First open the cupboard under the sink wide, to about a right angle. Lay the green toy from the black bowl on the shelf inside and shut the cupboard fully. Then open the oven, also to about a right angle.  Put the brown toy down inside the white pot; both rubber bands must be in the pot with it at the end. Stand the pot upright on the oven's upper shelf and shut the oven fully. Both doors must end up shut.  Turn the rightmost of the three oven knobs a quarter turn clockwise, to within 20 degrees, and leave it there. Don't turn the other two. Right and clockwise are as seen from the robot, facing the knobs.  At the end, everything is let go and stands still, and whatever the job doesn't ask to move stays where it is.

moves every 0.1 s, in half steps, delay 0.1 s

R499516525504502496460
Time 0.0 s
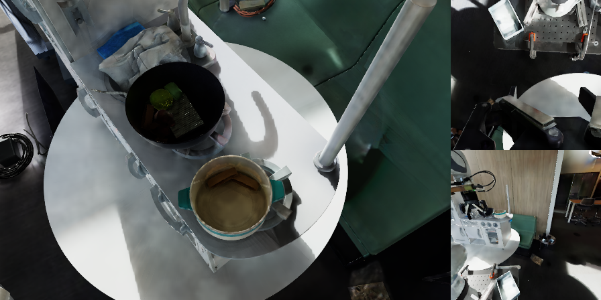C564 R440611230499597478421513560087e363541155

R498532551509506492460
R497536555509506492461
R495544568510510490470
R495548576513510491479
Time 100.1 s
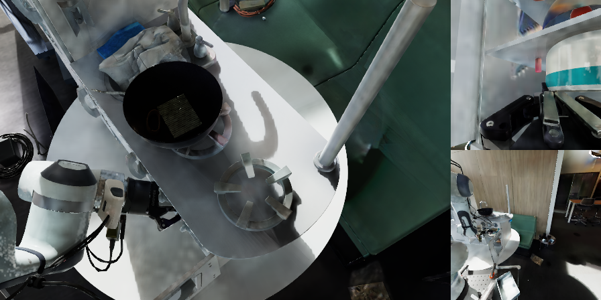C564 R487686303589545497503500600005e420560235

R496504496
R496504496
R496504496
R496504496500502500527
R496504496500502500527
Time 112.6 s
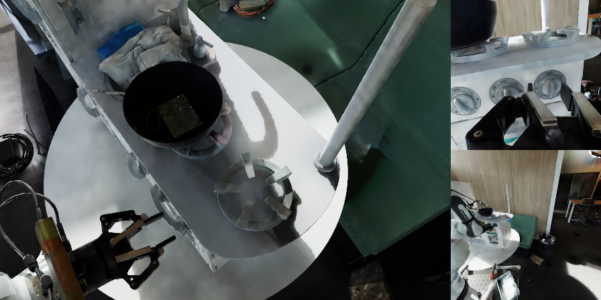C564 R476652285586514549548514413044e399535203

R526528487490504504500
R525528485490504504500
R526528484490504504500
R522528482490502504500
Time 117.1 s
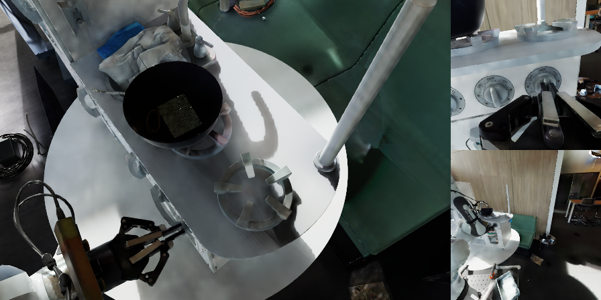C564 R481655284586517548544520413009e402537206

R501500501592520551491
R501502501596520553491
R503502500599520553491
R503502500600520554491
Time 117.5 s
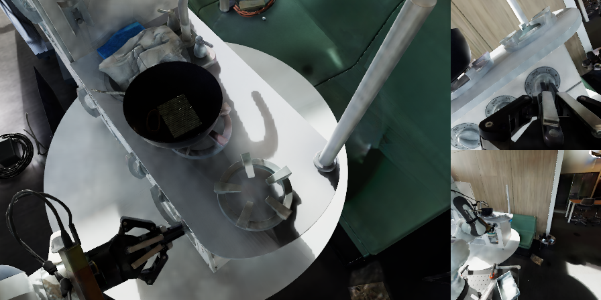C564 R481655284586518548525566429009e401536205

R503502500600520554491
R504502502599520553491
R504502502599520553491
R506504500599520553491
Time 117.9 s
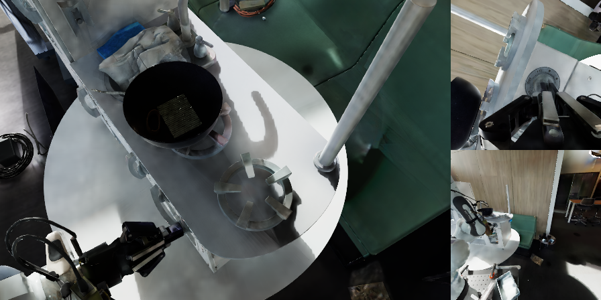C564 R480655284586518548497595468009e401536205

R507504502599522553491
R507504502572516536492
R507504502545510521492
R507504502522506509492
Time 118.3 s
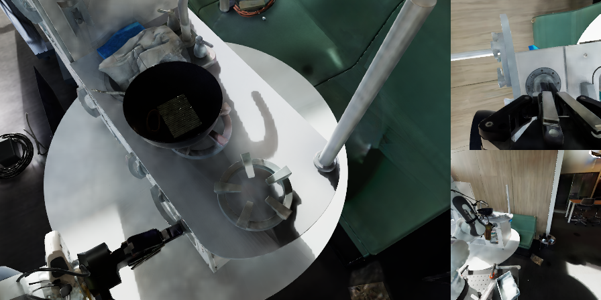C564 R480655283586519548476597506008e401536204

R507504502513504505492
R507504502510502502492
R507504502507502502492
R507504502506502500492
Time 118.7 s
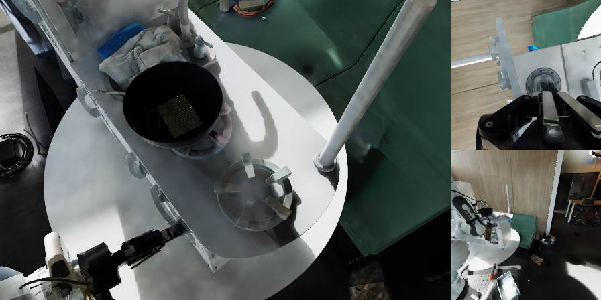C564 R480655283586519548474596509008e401536204

R507504502
R507504502506502500540
R507504502504502499540
R507506502504502499540
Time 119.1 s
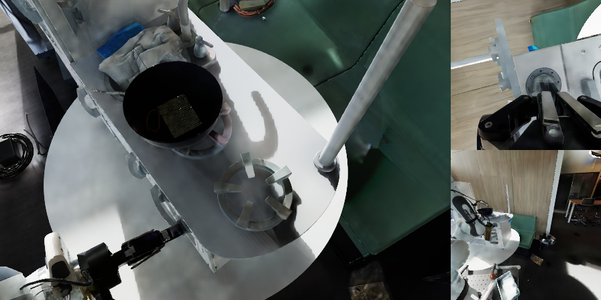C564 R481655283586519547474596510019e401536204

R503506506504500499540
R500506508503500497540
R498506510501498499534
R498506507500498500525
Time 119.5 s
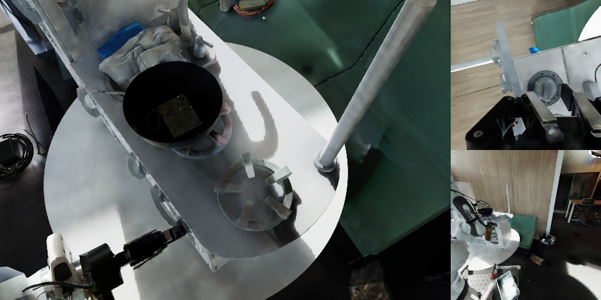C564 R481655283586518547474596512053e402536205

R498504504500500500516
R500500503500500500508
hold
hold
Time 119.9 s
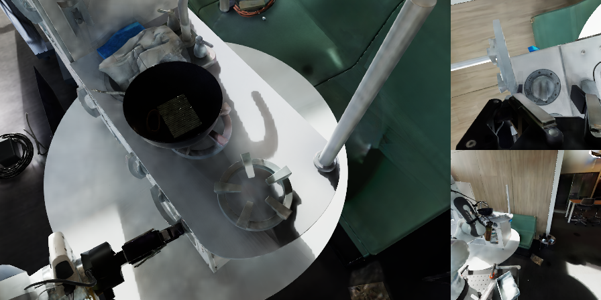C564 R481656284586518547474596512070e402537206

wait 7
R476494487
R460490477
R447488470
R446480469
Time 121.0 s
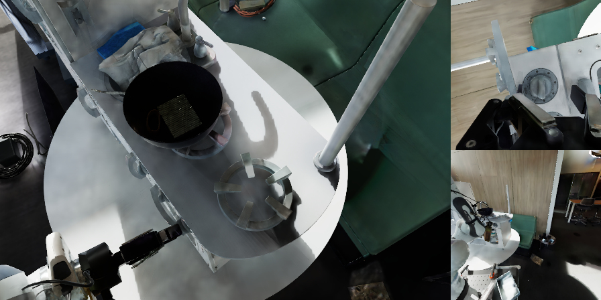C564 R478657283586519547473595512070e401536205

R451474469
R458472470
R467474473
R471476475
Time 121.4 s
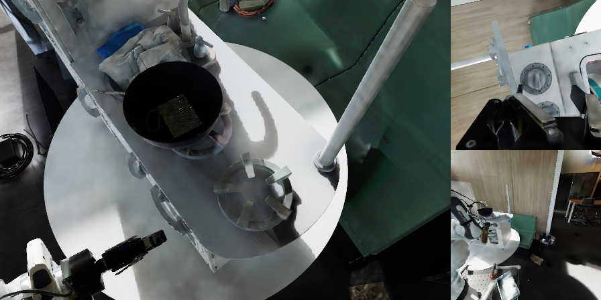C564 R472655280586519547472595512070e398535202

R474478478
R475480479
R477480481
R478482482497498494500
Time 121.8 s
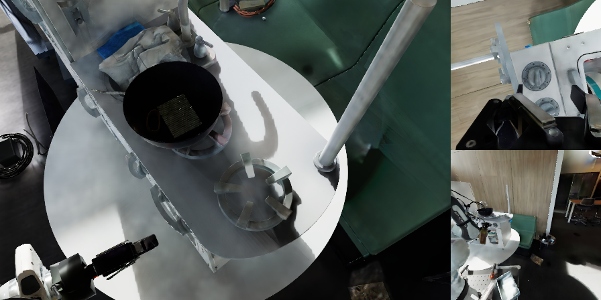C564 R470654278586519547472595513070e396534199

R483482485497498494500
R489484488497498494500
R493484490
R495486491
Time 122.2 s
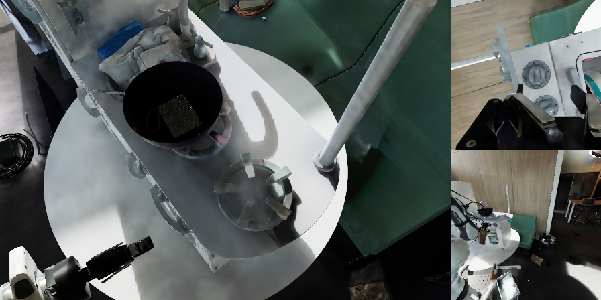C564 R468654278586519547472595513070e395534198

R493486493
R493488493
R495490494
R497494497
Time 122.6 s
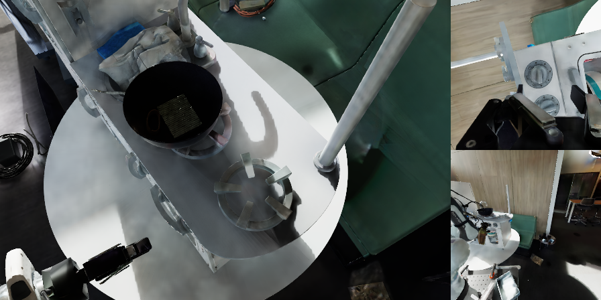C564 R468653277586518548474596512070e395533197

hold
hold
hold
hold
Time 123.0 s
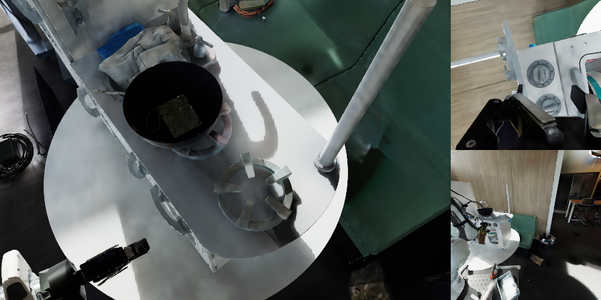C564 R467652276586517548474596512070e394533196

hold
hold
hold
hold
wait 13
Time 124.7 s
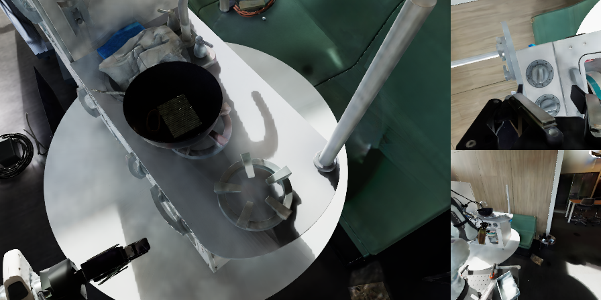C564 R468652277586518548474596511070e394533196

hold
hold
hold
hold
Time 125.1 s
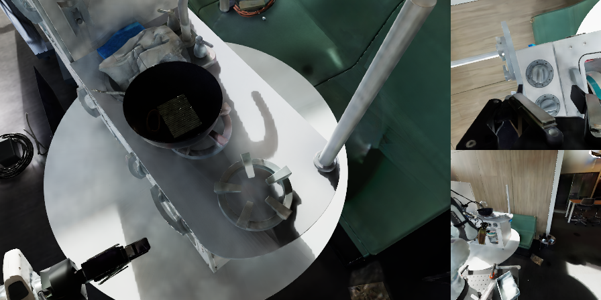C564 R468652277586518548474596511070e394533196

hold
hold
hold
hold
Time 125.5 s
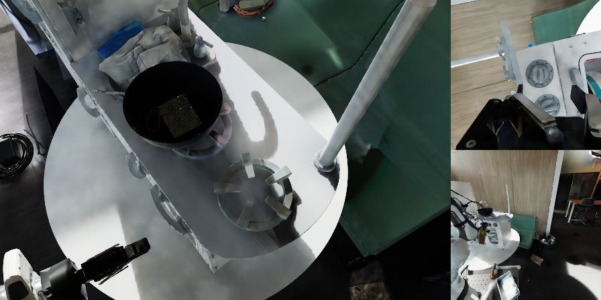C564 R468652277586518548474596511070e394533196

hold
hold
hold
hold
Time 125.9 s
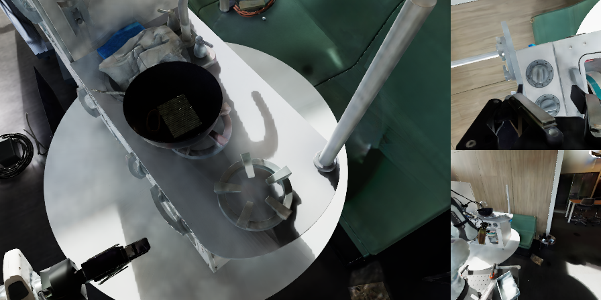C564 R468652277586518548474596511070e394533196

done
